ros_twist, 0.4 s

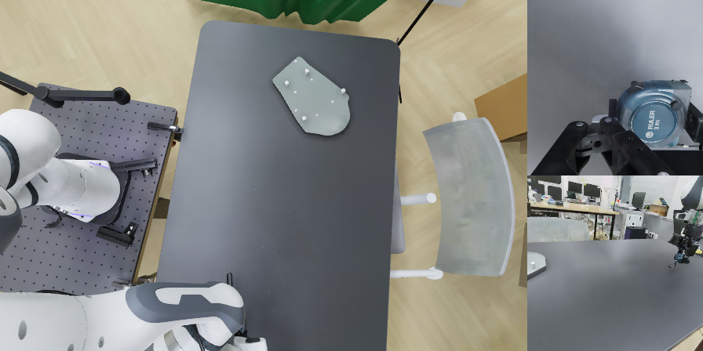R 489 -277 52, -1 1 -100, -87 49 1, 61. Camera 506 14 875, -4 16 -99, 98 22 0

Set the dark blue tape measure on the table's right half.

twist: {linear: {x: 0.000, y: -0.001, z: -0.025}, angular: {x: 0.00, y: 0.00, z: 0.00}}
gripper: {position: 0.040}
